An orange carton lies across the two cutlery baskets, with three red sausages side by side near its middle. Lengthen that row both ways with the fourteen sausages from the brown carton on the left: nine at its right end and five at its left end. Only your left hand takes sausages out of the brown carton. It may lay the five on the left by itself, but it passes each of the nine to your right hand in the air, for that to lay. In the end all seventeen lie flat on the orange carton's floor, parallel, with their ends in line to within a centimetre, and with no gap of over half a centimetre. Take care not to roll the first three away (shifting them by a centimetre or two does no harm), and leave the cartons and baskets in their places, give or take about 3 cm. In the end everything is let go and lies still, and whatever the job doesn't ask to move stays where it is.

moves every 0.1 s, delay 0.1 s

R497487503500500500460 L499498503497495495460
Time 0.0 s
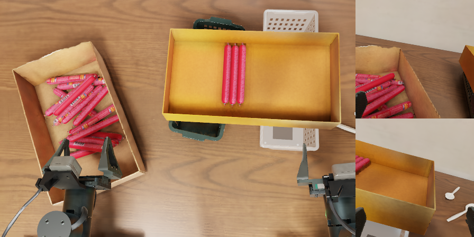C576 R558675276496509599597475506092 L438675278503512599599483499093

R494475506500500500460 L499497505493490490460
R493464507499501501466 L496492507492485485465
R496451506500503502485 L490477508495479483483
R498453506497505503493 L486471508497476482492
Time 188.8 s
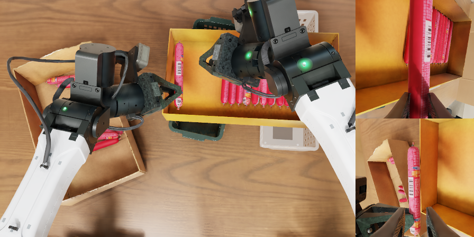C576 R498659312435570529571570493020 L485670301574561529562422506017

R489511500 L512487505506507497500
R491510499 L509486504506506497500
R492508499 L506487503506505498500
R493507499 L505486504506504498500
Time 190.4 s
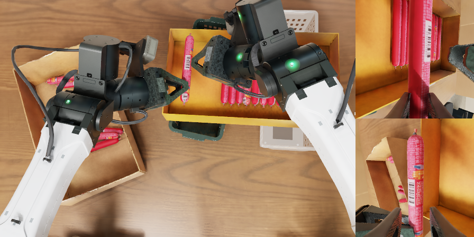C576 R495662312434570527571570493030 L489666302577558527560420497017

R491511503
R491511502
R495507501
R496505501
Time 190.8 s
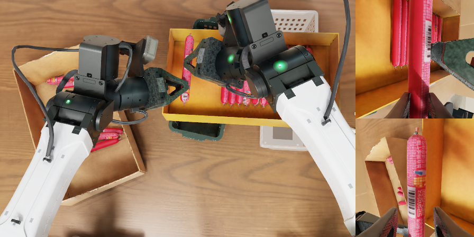C576 R492665313434570527571570493034 L489666302577558527560420497017

R496504503
R495506503
R494507502
R494507502
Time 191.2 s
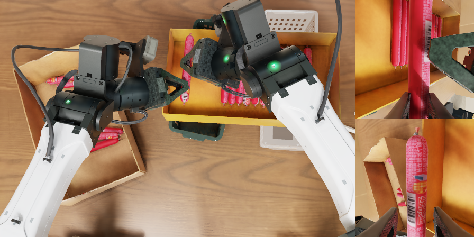C576 R490667313434570527571570493034 L489666302577558527560420497017

R496505501
R499503501
hold
hold
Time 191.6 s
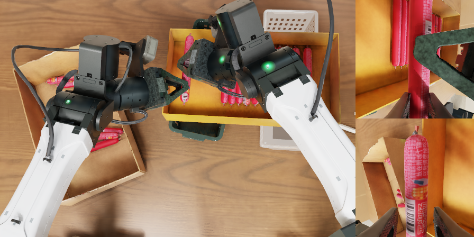C576 R489669314434570527572570493034 L489666302577558527560420497017

hold
R500500501499500500477
R500500501499500500477
R500499501500500500488
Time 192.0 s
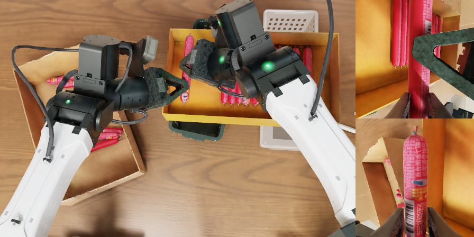C576 R489669314434571527572569492019 L489666303577558527560420497017

R500497501500500500495
R501497500500500500495
R500497501500500500495
R500497501500500500505
R500497501
R500497501
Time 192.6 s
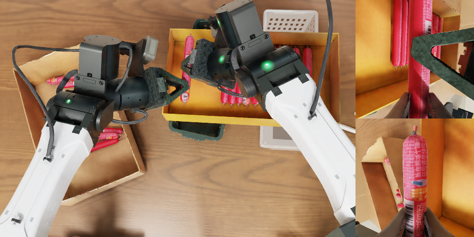C576 R489669314435571526572569492015 L489667303577558526560420498017

R500497501
R500497500
R499497500
R500497500
R500497501
R500497500
R499498500
R499498500
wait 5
L500500499500500500520
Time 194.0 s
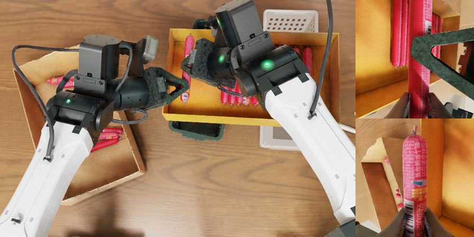C576 R489669314435571526572569492015 L489666303577558527560420498017

L500500499500500500520
L500500499500500500512
hold
hold
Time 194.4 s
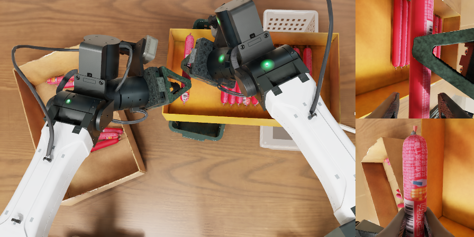C576 R489669314435571526572569492015 L489666303577558527561420498036

hold
L489492495500497500500
L477483491500494500500
L476482489500493501500
R511490496501500499500 L473486494500487502500
R522480492501500497500 L472494496498481503500
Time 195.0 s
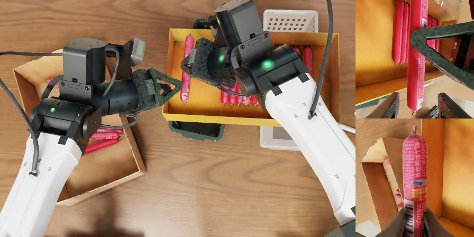C576 R489669314435571526572569491015 L484661301576558531561421499036

R519480492502500497500 L477503497495483502500
R528473498507500496500 L474511499493480502500
R537476499507500493500 L471517502493477502500
R532483500506500493500 L475517501493481502500
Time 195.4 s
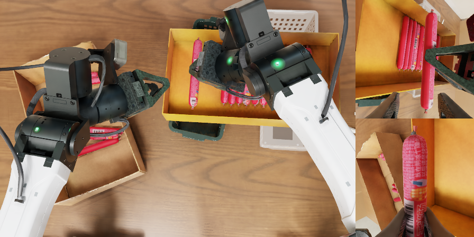C576 R495667310438575523575565489015 L478658301568558544562422507036

R535488503508500492500 L474517502493479502500
R539493501507500489500 L471519504493476502500
R534494500506500491500 L475519502493480502500
R537495502507500490500 L473520503493477502500
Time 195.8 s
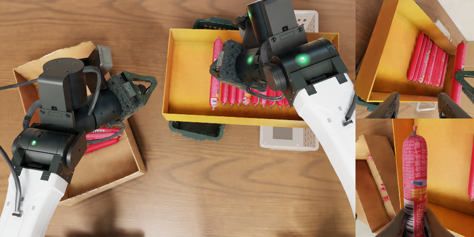C576 R505665310444579525580559489015 L472660302558561554562424520036

R541497500507500489500 L471521505494475502500
R534497499506500491500 L475520502494479501500
R538499498505500489500 L473521502494478502500
R542505495503499487500 L471522503494475502500
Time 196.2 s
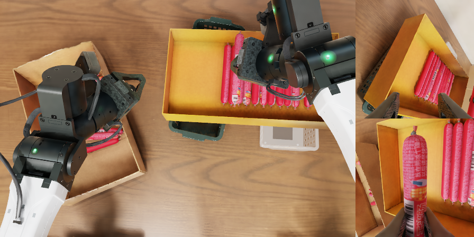C576 R514664311451582529584553492015 L466663304546563563558426532036

R536506496502500489500 L475520502495479502500
R539505497503500489500 L474521502495478502500
R543506494503500487500 L471521502495475502500
R536505493502500489500 L476519500495480502500
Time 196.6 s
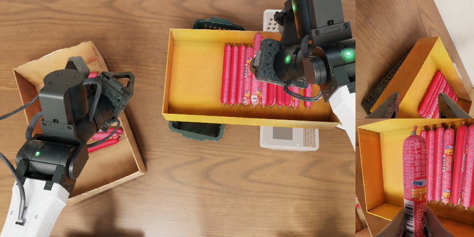C576 R524665311458586530589546492015 L459666306531565569553427544036

R539507493502500488500 L475520500495478502500
R542509492501499487500 L473521501495476502500
R536509492500500489500 L478521499495480502500
R540509492501500488500 L475523500495478502500
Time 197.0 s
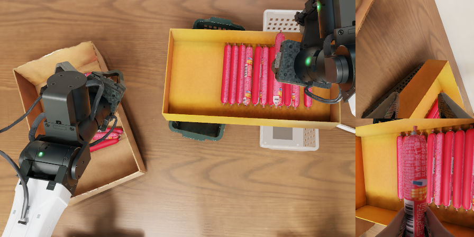C576 R535665311467589533592537492015 L453668308516566573545429554036

R542509491501499487500 L473527501494476503500
R536508490500500489500 L477527500494480502500
R539508491500500488500 L475528500493478503500
R542510490500500487500 L472527500494475503500
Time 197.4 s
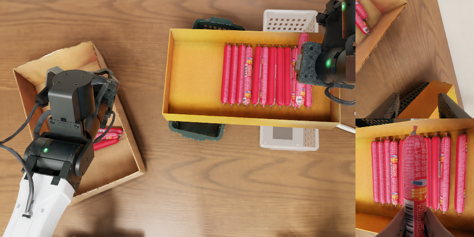C576 R545666311475590535595529493015 L447670310501567574535430562036

R535509489499500489500 L477524499494480503500
R538509489499500488500 L475522500495478503500
R541509490500499487500 L472520501496476503500
R535508490499500489500 L477518501497480503500
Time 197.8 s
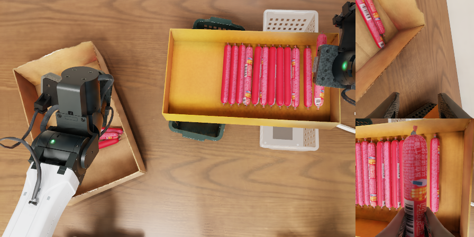C576 R555667310483592535598521492015 L441675311485569571525434571036

R538509491499500488500 L475514502498478503500
R538509492500499488500 L474511503498477503500
R534509492500500489500 L478511503498479503500
R519511495500500490500 L475512502498478503500
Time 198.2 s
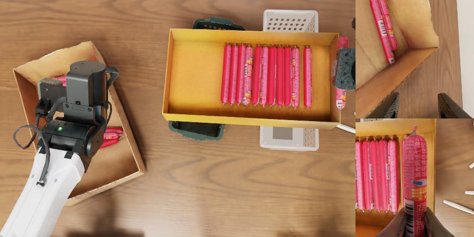C576 R565669309492593536599512492015 L435679312471571565513436576036

R504512498500499491500 L473511502499477504500
R500511497499500492500 L476510502499479504500
R497510496498500494500 L477509500499482503500
R497510496498501496500 L478507500499485503500
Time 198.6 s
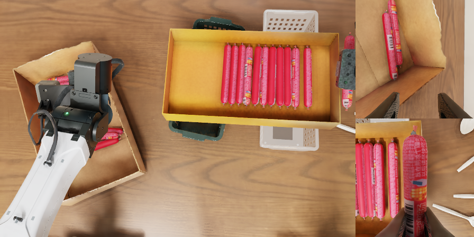C576 R568671310498593537600505492015 L431682313459571558502437578036

R498511496498501497500 L479507500499487502500
R498512496498502497500 L481508500499488502500
R498512496497502497500 L482509499498489502500
R498513495497502497500 L483509499498490503500
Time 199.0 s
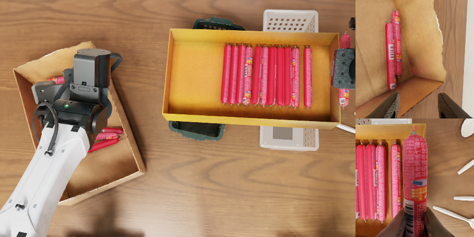C576 R566671311500592538600503493015 L427683315453570554495437577036

R498513496497502498500 L482509499498490503500
R499513496497502498500 L484508498498491503500
R500513495497502498500 L487506498498493502500
R501513495497501498500 L490504498499494502500
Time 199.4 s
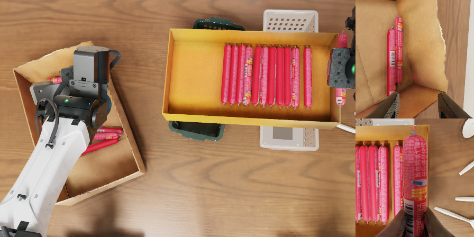C576 R565671312500592539600503493015 L425684315450570551492437577036

R502513494496501498500 L491505497498495502500
R502513494496501498500 L491505497498495502500
R502513494496501498500 L491505497498496502500
R501511495497501499500 L493504498499497501500
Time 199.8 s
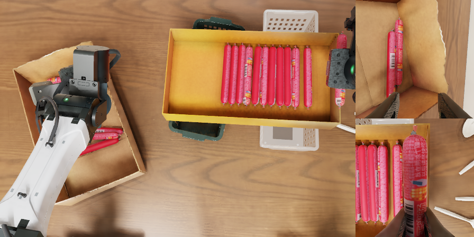C576 R565672311501593538600502493015 L424685315448570550490437577036

R501507498 L495503498
R501503499 L498502499
L499502499
hold
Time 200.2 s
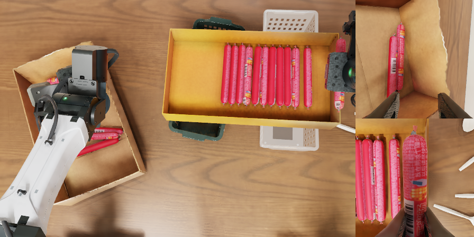C576 R565674310502593536600501492015 L422685315447569549489437577036

hold
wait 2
R496510506499501500500 L496511502492501497490
R493520511497501500500 L492520505486502495490
R492530512495501500500 L490527510482504491494
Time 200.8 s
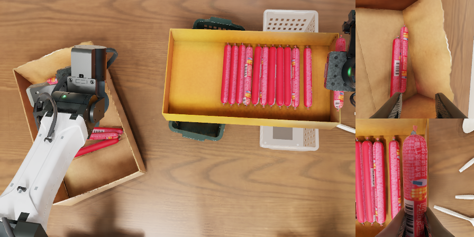C576 R565675312502593536600501492015 L420687314446572544488442580029

R493533510493501500500 L492528513482506489500
R496532507493501500500 L493529515482508488500
R498531505493501500500 L494531516482509487500
R500525504494501500500 L495532515484509487500
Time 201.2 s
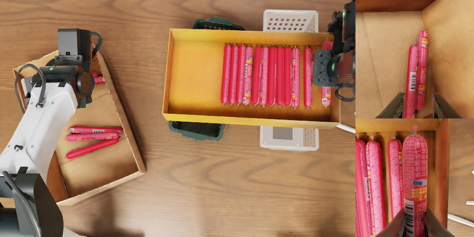C576 R563686315502596529600501491015 L415697317453584527484462591026

R500520502495501500500 L497529513487509488500
R500513502497500500500 L500523511490508490500
R499509502 L502518509493507493500
R499507501498500500500 L504515507496506495500
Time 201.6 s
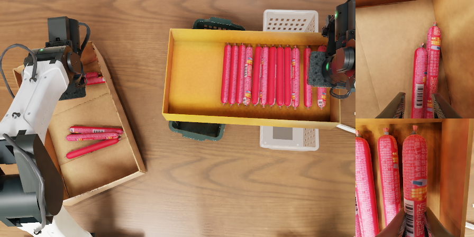C576 R563693316502597524600501490015 L411707320462591515485477596026

R499507500 L504513505498504496500
R499506500 L504509503499503497500
R499504501 L503508504499503497500
R499504501 L503508505499503498500
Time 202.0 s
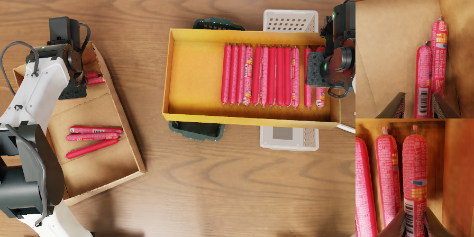C576 R563694316502597523600500490015 L411710320464592513486481597026

R499505501 L503510505499503498500
R499506501498500499500 L503510506500502498500
R500507500 L503509506
R500505500 L503506505
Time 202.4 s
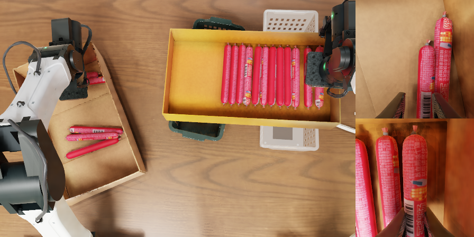C576 R562696316502597523600500490015 L411713321464593511487483598026

L504504504
L504503503
L504503503
L504503503
L504503503
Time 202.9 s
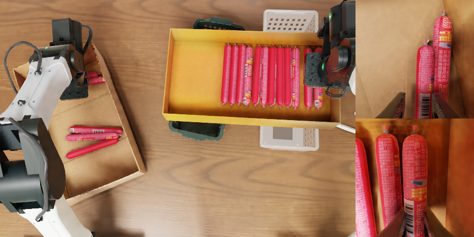C576 R562696316502598522600500490015 L411714321464593512487482598026

L503502503
L503501502
L502500502
L501499502
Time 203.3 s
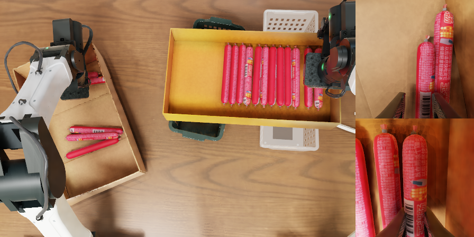C576 R562697316503598521600499490015 L412715321466593512487483598026

hold
R500498501
R500498501
R500498501
R500498502
R500498501
R500498501
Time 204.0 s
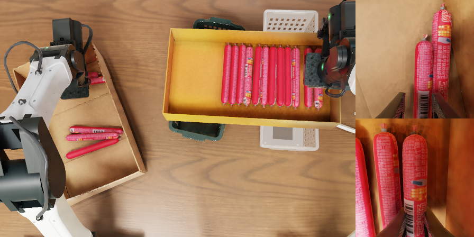C576 R562697316503598521600499490015 L412715322466593512488483598026

hold
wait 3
R500499501501500501514 L500501500
R500499501501500501505 L500503500
R498499501 L500504500
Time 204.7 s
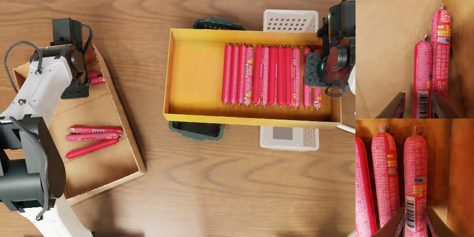C576 R562697316502598521600500490022 L412714322466593513488482598026

R496499501 L500506499
R495499501 L500507498498500500500
R494498501 L500507498
R494496501502500500500 L500506498
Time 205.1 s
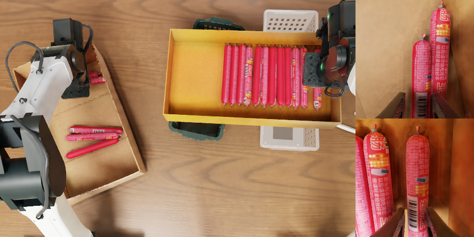C576 R562697316502598521600500491020 L412716322466593513488482598026

R495493501 L499505499
R497483501505500500500 L499505499
R497473502508500501500 L500507499
R499460500510500501500 L500508498
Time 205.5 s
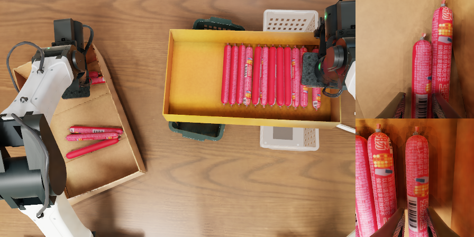C576 R561696316503598522600499491020 L412716322466593513488482598026

R499452499511500501500 L500509497497500500500
R500458499509500501500 L500509497497500500500
R503466495507500501500 L500510496497500500500
R506475490505500501500 L501510494497500499500
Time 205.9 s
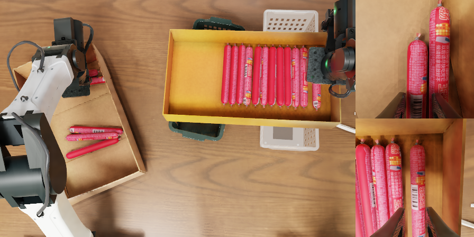C576 R561686316502596529600500491020 L412716323466593514488481597026

R506478488504500500500 L501511494496500499500
R507480488503500500500 L501511494496500499500
R508485488 L501511494497500499500
R508488490 L501511493496500499500
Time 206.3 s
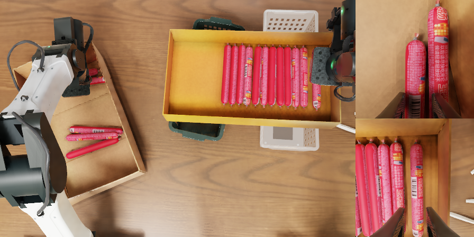C576 R561680314503595532600500491020 L412716324466593514488481597026

R508488491502499501500 L502511493496500499500
R507486491503499501500 L501511493496500499500
R507485491503499501500 L501511493497500499500
R505488491 L501511493497500499500
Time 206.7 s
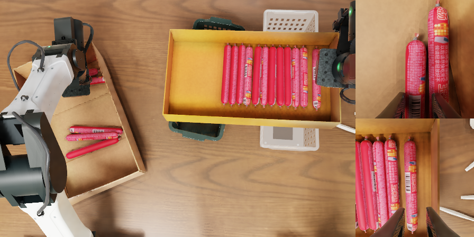C576 R563678313503595532600500490020 L412717324466593514488481597026

R503492492 L502511493496500499500
R502494494 L501511493496500499500
R502494494 L501511493497500499500
R502494494 L502511493497500499500
R502494494 L502511493496500499500
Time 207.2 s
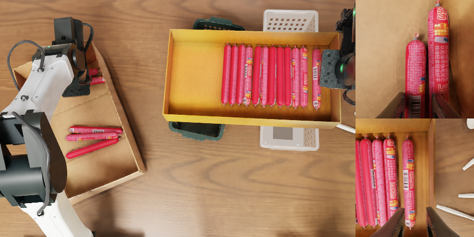C576 R564677312503594533600500491020 L412717324466593514488481597026

R501496495 L501511493496500499500
R500501495 L501511493497500499500
R499505496 L501511493497500499500
R500506497 L502511493496500499500
